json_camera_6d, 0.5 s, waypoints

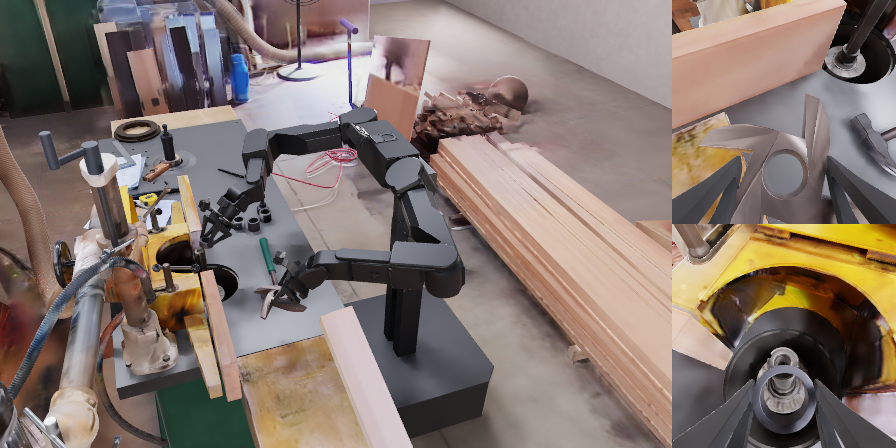R -403 50 1850, -59 81 -3, -63 -43 64, 44. L -159 193 1658, -74 49 47, 13 -58 81, 66. Base. Camera 1249, 0 -83 -56
{"right": {"position": [-0.403, 0.050, 1.850], "rotation": [-0.505, -0.394, -0.768, -0.633, -0.435, 0.640], "gripper": 0.044}, "left": {"position": [-0.159, 0.193, 1.658], "rotation": [-0.663, -0.656, -0.362, 0.128, -0.576, 0.808], "gripper": 0.066}, "base": [0.000, 0.000, 0.000]}

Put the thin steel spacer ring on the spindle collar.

{"right": {"position": [-0.414, 0.055, 1.845], "rotation": [-0.503, -0.397, -0.767, -0.631, -0.438, 0.640], "gripper": 0.000}, "left": {"position": [-0.164, 0.187, 1.669], "rotation": [-0.677, -0.636, -0.370, 0.106, -0.583, 0.806], "gripper": 0.025}, "base": [0.000, 0.000, 0.001]}
